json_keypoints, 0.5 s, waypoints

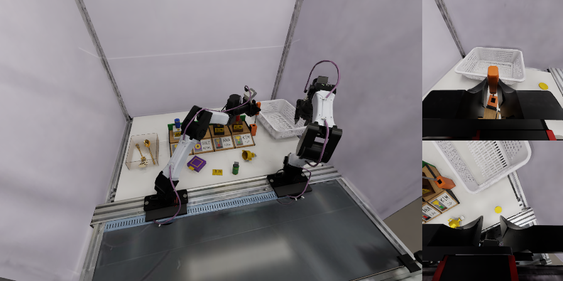R 180 -415 228, 50 -26 -82, -46 -89 0, 44. L 381 -269 206, 25 -97 6, -97 -25 -1, 20. Camera -432 176 756, 72 -14 -68, -19 -98 0
{"right": {"points": [119.3, -384.1, 326.9, 194.3, -387.2, 228.1, 164.7, -443.7, 227.9]}, "left": {"points": [350.7, -153.1, 198.4, 361.3, -274.1, 205.8, 400.0, -264.0, 206.3]}}

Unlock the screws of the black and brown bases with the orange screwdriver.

{"right": {"points": [119.1, -383.4, 326.7, 194.3, -386.5, 227.9, 164.5, -443.4, 227.9]}, "left": {"points": [351.0, -151.0, 196.3, 371.4, -269.6, 200.0, 390.7, -264.6, 200.1]}}
